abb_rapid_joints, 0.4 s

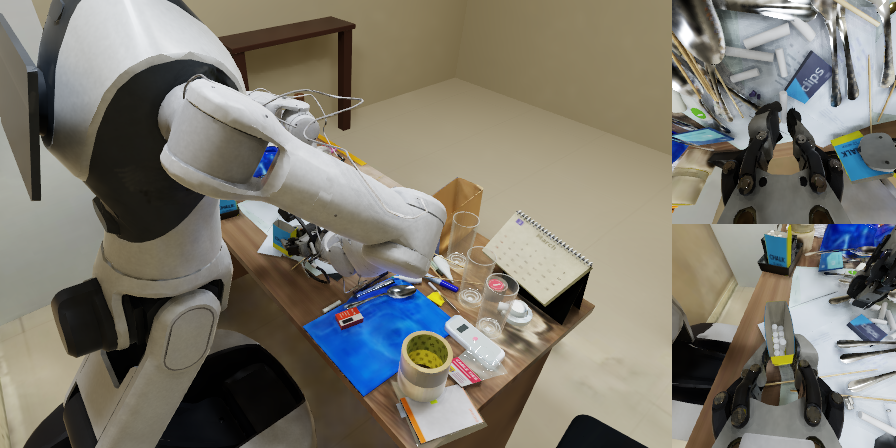R joints -25 -55 -27 -84 -54 -21 -23, 241 38 57, -16 91 -38, 99 17 0, 28. L joints 43 -59 -25 -88 34 33 -78, 373 156 47, 1 -1 -100, -27 -96 1, 7. Camera -190 -734 784, 48 63 -61, 80 -60 0
T_ROB_R: MoveAbsJ [-25.5,-54.9,-27.0,-84.4,-54.2,-21.0,-23.4], vmax, fine, tool0;
T_ROB_R: g_MoveTo 27.7;
T_ROB_L: MoveAbsJ [42.9,-58.9,-24.6,-88.3,33.9,32.8,-78.1], vmax, fine, tool0;
T_ROB_L: g_MoveTo 7.0;

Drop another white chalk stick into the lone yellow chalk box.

T_ROB_R: g_MoveTo 24.2;
T_ROB_L: MoveAbsJ [41.3,-48.9,-19.8,-106.2,30.5,26.8,-72.0], vmax, fine, tool0;
T_ROB_L: g_MoveTo 0.0;
